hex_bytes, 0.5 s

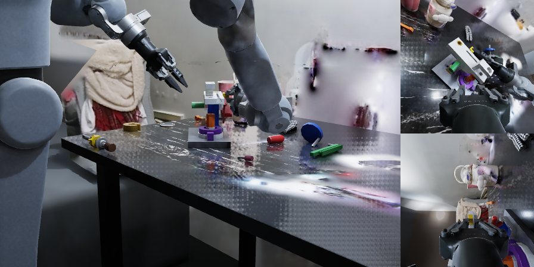R 81 174 1316, -30 0 95, 1 100 0, 12. L -51 142 1258, 69 72 -6, 51 -54 -67, 31. Camera 304, 0 22 98, 100 0 0

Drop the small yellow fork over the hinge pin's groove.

8058A8802800800800FFF800800800800800800B19
